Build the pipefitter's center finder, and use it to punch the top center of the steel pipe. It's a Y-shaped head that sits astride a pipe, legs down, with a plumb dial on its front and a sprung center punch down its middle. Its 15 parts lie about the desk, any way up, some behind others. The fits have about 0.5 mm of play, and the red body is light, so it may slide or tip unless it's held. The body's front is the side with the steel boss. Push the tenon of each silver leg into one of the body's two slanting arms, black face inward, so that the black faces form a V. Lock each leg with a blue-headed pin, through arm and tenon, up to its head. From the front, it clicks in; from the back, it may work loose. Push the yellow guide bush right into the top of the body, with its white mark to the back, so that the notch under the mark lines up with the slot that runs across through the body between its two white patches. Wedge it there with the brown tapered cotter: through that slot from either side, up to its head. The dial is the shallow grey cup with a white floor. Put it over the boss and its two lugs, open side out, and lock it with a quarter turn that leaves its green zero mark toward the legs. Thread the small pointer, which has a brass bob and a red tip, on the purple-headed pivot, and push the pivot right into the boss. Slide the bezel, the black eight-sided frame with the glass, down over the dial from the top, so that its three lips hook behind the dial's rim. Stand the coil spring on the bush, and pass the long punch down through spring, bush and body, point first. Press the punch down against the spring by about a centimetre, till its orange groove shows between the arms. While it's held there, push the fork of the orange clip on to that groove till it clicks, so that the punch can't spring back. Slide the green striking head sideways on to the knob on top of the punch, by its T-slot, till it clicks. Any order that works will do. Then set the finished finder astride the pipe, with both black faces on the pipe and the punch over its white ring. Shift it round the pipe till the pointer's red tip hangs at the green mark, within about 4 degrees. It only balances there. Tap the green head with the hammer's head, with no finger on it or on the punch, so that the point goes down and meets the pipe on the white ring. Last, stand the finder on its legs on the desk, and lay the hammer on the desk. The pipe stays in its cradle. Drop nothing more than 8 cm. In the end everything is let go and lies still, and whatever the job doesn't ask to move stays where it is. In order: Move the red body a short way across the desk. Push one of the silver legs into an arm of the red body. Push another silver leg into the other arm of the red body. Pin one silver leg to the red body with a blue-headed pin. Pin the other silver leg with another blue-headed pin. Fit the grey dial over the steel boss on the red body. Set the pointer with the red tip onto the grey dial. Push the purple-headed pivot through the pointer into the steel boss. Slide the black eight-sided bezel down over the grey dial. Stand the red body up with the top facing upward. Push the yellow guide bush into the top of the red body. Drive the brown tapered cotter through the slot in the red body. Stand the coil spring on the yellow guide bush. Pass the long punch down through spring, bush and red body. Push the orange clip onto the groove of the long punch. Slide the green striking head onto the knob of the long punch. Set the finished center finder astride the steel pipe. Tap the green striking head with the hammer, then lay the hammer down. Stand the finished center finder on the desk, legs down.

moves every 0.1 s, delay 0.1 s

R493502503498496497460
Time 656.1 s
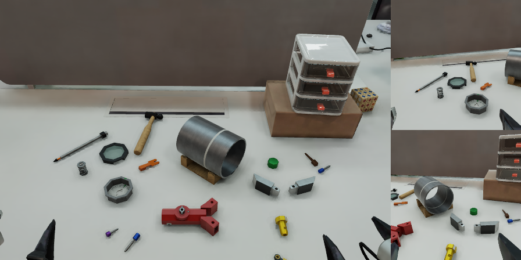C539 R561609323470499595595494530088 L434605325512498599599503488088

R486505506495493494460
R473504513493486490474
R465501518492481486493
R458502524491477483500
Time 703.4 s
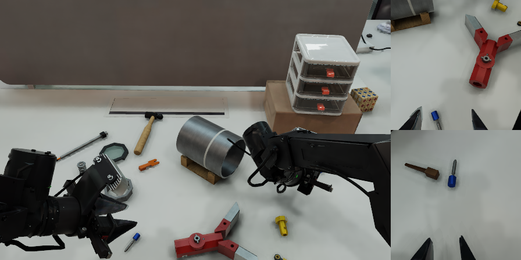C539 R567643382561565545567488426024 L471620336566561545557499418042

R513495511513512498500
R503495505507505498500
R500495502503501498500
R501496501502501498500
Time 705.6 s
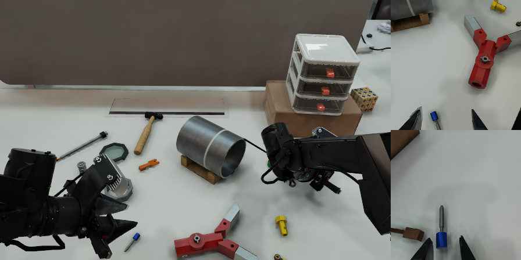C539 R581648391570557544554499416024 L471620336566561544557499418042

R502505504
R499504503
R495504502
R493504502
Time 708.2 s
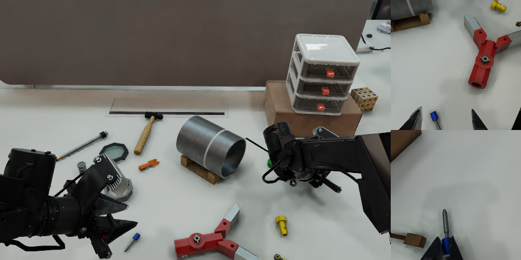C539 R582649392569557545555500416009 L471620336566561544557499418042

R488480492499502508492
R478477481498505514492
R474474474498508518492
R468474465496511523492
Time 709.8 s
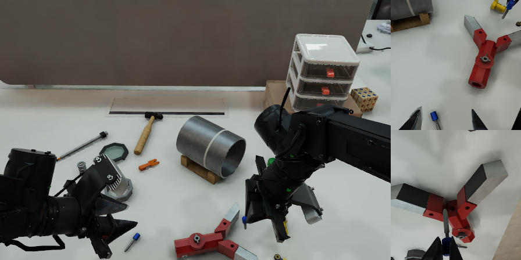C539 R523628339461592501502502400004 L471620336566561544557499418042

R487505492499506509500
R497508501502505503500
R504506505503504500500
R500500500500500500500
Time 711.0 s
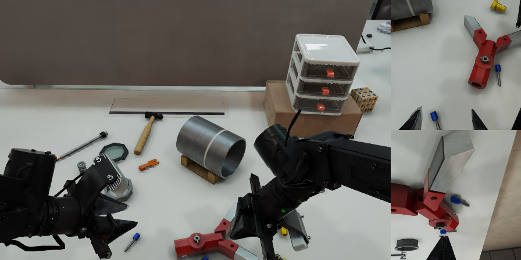C539 R517631334448585498497496400000 L471620336566561544557499418042

R503499503
R501498502
hold
hold
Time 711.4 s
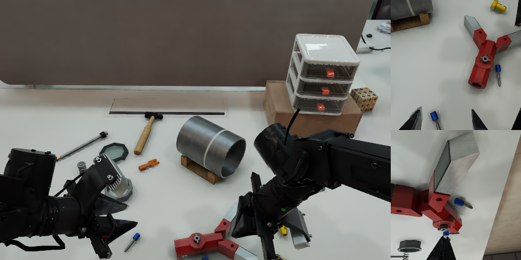C539 R518631334449586499497497400000 L471620336566561544557499418042

hold
hold
L505508497501500499476
L511516494502500498476
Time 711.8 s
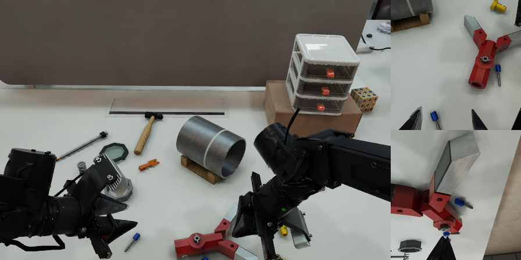C539 R518631334450586499496497400000 L472620336566560544556499417036

L518526488503500495488
L523531485505500493500
L524531484506500492500
L522526486507499492500
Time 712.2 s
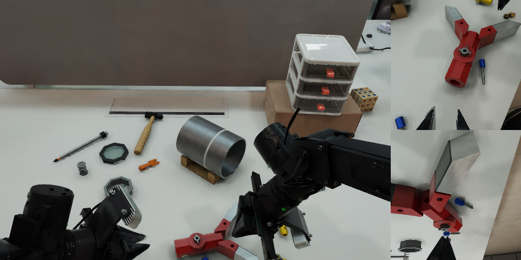C539 R518631334450586499496497400000 L479632328571556543554497416019

L519521488507499492500
L518518488507499492500
L514511492506498493500
L509504495505498494500
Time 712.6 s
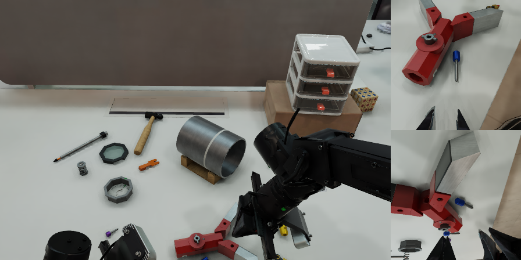C539 R518631334450586499496497400000 L486643321576548545552497415019

L504499501504498496500
L500498504503498498500
L498498504
L498500502
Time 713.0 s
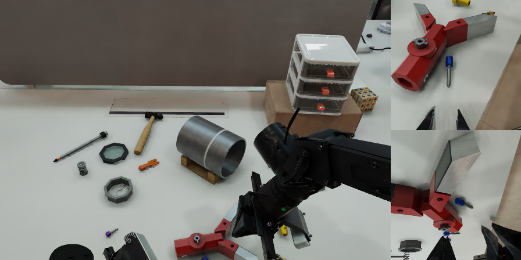C539 R518631334450586499496497400000 L488644320577542547553498415019

L498501502
L499500502
L499500502
hold
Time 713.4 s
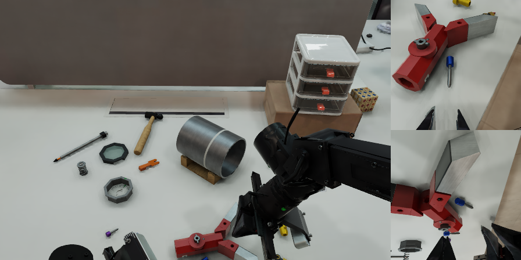C539 R518631334450586499496497400000 L488644320577542548553499415019

hold
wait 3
L510505504500501501500
L520509509500502501500
L523508511
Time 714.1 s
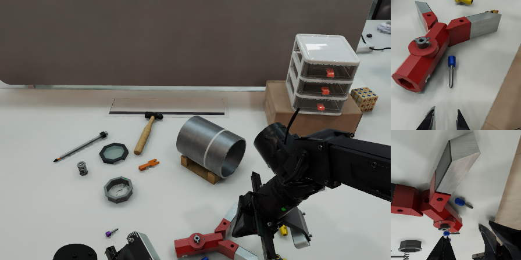C539 R518631334450586499496497400000 L490645322577543547553499415019

L520507511
L516506510
L514505509
L511503507500501499500
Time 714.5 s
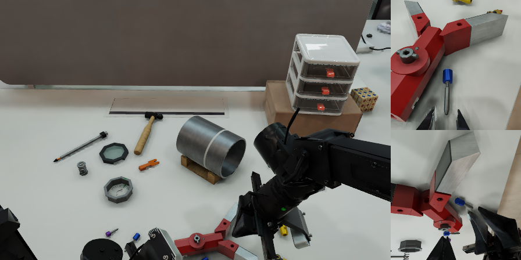C539 R518631334450586499496497400000 L497649326577543547552499415019

L508502504
L505501501
L502501499
L500501500
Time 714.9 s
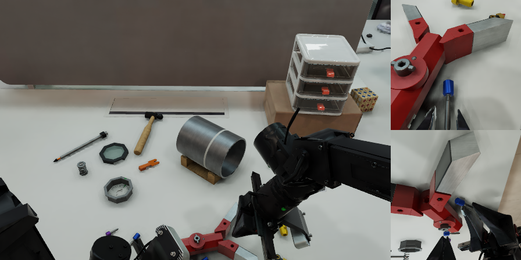C539 R518631334450586499496497400000 L500649328577542547552500415019

L499501501499500500500
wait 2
L500501499499500500481
L500501499499500500481
L500501499500500500494
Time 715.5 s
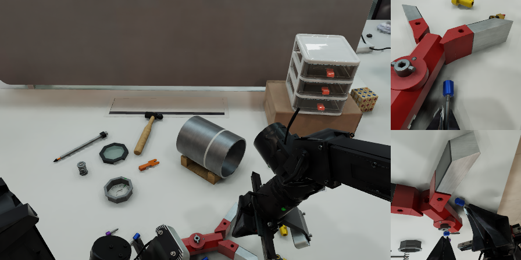C539 R518631334450586499496497400000 L500649328578542547552499415005

hold
hold
hold
hold
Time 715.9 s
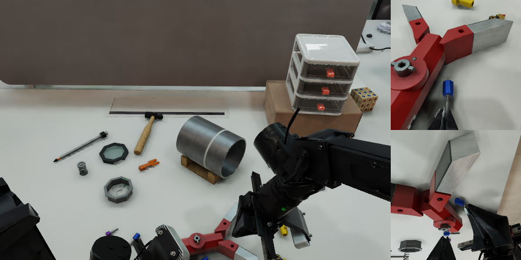C539 R518631334450586499496497400000 L500649328578542547552499415004

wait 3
R501503500506495501523 L500498500
R501505500511490502523 L500495500
R501506502520481503516 L501487501499501499497
R502507503526474503500 L502479502499503497497
R501505503530470504500 L507472502496509490497
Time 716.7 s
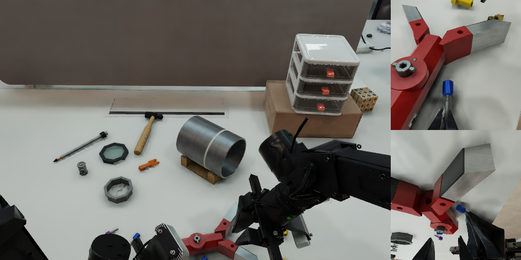C539 R519633334447585505512513402022 L499647327578543546551498414004

R500503503532468504500 L510469503493513484497
R499500503532468504500 L512464502492518479497
R499498503533468504500 L512460502492520476497
R499496502533468504500 L509461501492522475497
